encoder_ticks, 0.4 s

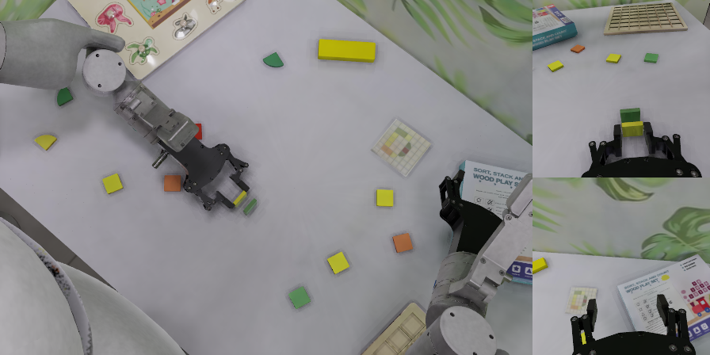R joints -7 19 -2 -126 30 61 -10, 462 -205 193, 80 16 -57, 17 -98 -3, 71. L joints -44 50 101 -77 -44 -34 -36, 289 72 21, -1 -93 -37, -100 1 -1, 27. Camera 166 -95 1004, 17 14 -98, 63 -77 0
1966,2264,2023,609,2392,2739,1931,71,1542,2617,3193,1176,1545,1665,1635,27

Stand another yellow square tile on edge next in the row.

1966,2264,2023,609,2392,2739,1931,71,1496,2720,3202,1011,1541,1859,1689,40
